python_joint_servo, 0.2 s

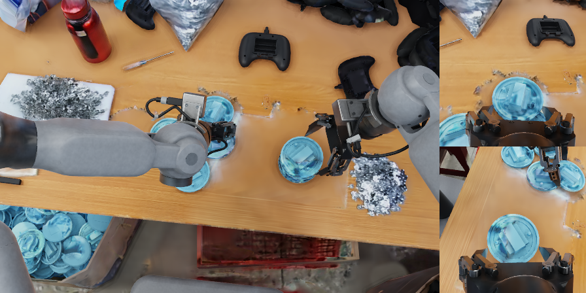R joints 26 32 -61 89 23 -12 -79, 462 -193 66, -11 38 -92, 96 27 0, 87. L joints 134 64 -84 -108 -151 -4 -48, 534 27 18, 53 -13 -84, -10 -99 9, 82. Camera 113 -35 1142, 31 3 -95, 11 -99 0
right.servo_j([0.445, 0.562, -1.066, 1.555, 0.404, -0.210, -1.378])
right.gripper.move(0.087)
left.servo_j([2.337, 1.125, -1.459, -1.880, -2.627, -0.072, -0.839])
left.gripper.move(0.082)

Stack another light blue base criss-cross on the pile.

right.servo_j([0.445, 0.563, -1.066, 1.554, 0.404, -0.210, -1.379])
right.gripper.move(0.088)
left.gripper.move(0.075)
